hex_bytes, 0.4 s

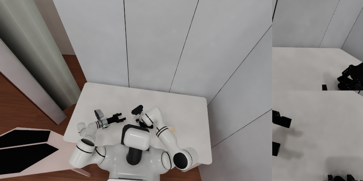R 28 1295 560, -21 90 39, 80 -8 60, 34. L -112 1232 549, 84 30 45, 54 -39 -75, 64. Camera 1326, 0 84 55, 100 0 0

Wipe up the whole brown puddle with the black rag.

6FFA167A98148077EC882800800800800800800000
